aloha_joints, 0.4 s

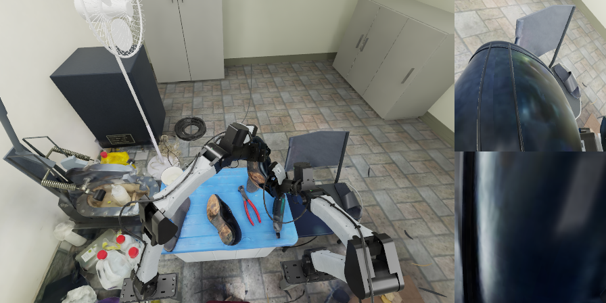R joints 4 69 38 -7 -39 -21, 318 -178 364, 56 68 -48, 74 -67 -8, 44. L joints -48 121 129 -41 6 -26, 383 -145 505, 47 -69 -54, -56 -71 43, 98. Camera -110 9 1090, 65 -4 -76, -9 -100 -2
[-0.843, 2.116, 2.254, -0.716, 0.113, -0.457, 1.00, 0.075, 1.206, 0.666, -0.126, -0.688, -0.371, 0.45]

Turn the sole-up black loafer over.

[-0.836, 2.115, 2.236, -0.712, 0.098, -0.453, 1.00, 0.075, 1.206, 0.666, -0.126, -0.688, -0.371, 0.00]
